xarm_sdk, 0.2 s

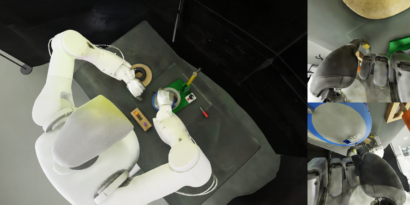R 420 49 139, 14 36 -92, -91 -33 -26, 0, tips -41 -92 190, -40 -95 190, -27 -77 97, -7 -79 92, 11 -87 82. L 339 157 30, 10 -13 -99, 20 -97 15, 14, tips -44 82 192, -46 105 192, -27 78 99, -5 79 94, 13 85 84. Camera 222 -158 1119, 14 19 -97, 75 -66 -2
right.set_servo_cartesian([420.0, 49.2, 139.4, -164.1, 16.2, -65.6])
right.set_gripper_position(0)
right.move_thumb(-41.3, -92.3, 189.9)
right.move_index(-39.6, -95.0, 189.6)
right.move_middle(-27.2, -76.9, 96.6)
right.move_ring(-7.4, -79.3, 91.6)
right.move_little(11.2, -86.6, 81.5)
left.set_servo_cartesian([338.6, 157.0, 30.5, 171.4, -4.0, 12.3])
left.set_gripper_position(122)
left.move_thumb(-43.9, 82.0, 192.3)
left.move_index(-45.7, 104.8, 192.1)
left.move_middle(-26.6, 78.0, 98.6)
left.move_ring(-5.5, 79.5, 93.6)
left.move_little(12.5, 85.4, 84.1)

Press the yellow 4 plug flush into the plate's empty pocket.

right.set_servo_cartesian([419.9, 49.3, 139.4, -164.2, 16.2, -65.6])
right.move_thumb(-41.4, -92.2, 190.0)
left.set_servo_cartesian([327.8, 161.3, 30.5, 167.7, 4.3, 23.8])
left.set_gripper_position(0)
left.move_thumb(-44.3, 81.4, 192.6)
left.move_index(-45.8, 104.9, 192.1)
left.move_ring(-5.4, 79.5, 93.6)
